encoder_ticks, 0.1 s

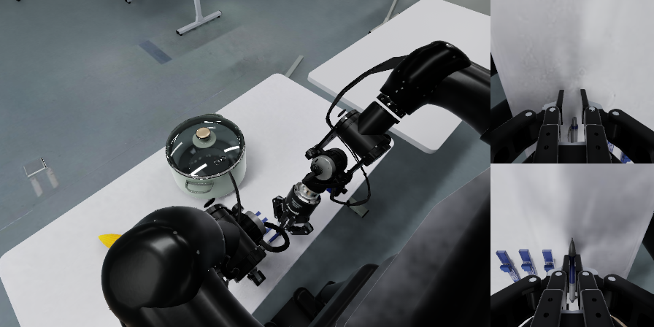R joints 83 -7 -35 84 81 -18 -8, 289 -18 28, 0 39 -92, -100 -1 0, 8. L joints -92 1 45 -86 -87 29 7, 284 128 23, 0 0 -100, 100 2 0, 22. Camera 166 219 725, 43 -36 -83, -64 -77 0
2993,1973,1652,3002,2965,1848,1955,8,1003,2064,2556,1073,1060,2381,2131,22

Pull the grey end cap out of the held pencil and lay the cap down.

2968,1979,1659,2988,2945,1844,1958,0,1003,2063,2558,1073,1060,2380,2131,22
